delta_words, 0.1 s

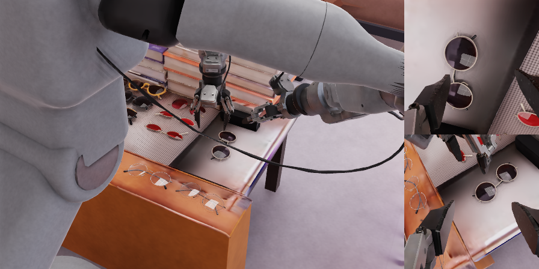R 132 681 899, -50 69 52, 83 23 51, 60. L 31 776 995, 1 100 -4, -99 1 11, 65. Camera 864, 0 63 78, 100 -1 0

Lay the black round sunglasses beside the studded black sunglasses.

R right 0 tipaway 0 L right 22 near 7 tipaway 1 cw 8 open 1
